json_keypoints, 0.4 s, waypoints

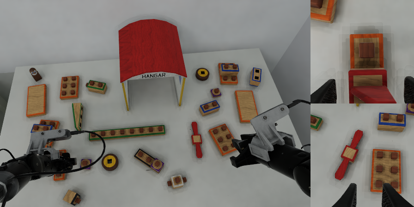R 234 -206 189, 59 22 -77, 34 -94 0, 25. L 281 307 37, 34 1 -94, 3 -100 0, 61. Camera 31 36 772, 50 -6 -86, -11 -99 0
{"right": {"points": [162.9, -231.8, 282.3, 226.7, -184.6, 189.5, 241.9, -227.1, 189.3]}, "left": {"points": [240.4, 306.1, 150.0, 282.4, 266.9, 37.2, 279.9, 347.5, 37.1]}}

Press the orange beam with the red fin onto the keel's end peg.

{"right": {"points": [162.7, -231.7, 282.1, 226.2, -183.7, 189.3, 241.9, -227.6, 189.1]}, "left": {"points": [240.4, 306.2, 149.8, 281.8, 286.6, 36.9, 280.7, 327.8, 36.9]}}
